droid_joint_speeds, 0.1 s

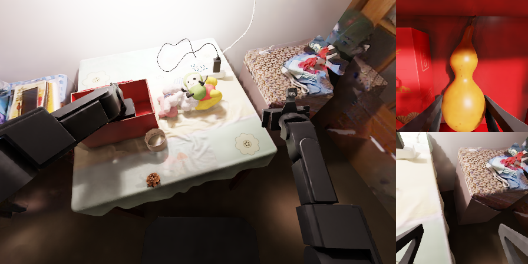R joints -6 9 0 -87 0 0 35, 609 -272 110, 84 -9 -53, -1 -99 16, 99. L joints 40 -32 -59 65 69 42 -56, 608 307 39, 17 5 -98, 31 -95 0, 51. Torso joints 34. Base. Camera 217 24 621, 50 0 -86, 1 -100 1

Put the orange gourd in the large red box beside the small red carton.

[0.00, 0.00, 0.00, 0.00, 0.00, 0.00, 0.00, 0.01, 0.00, 0.00, 0.00, 0.00, 0.00, 0.00, 0.00, 0.54, 0.000, 0.000, 0.000, 0.00]
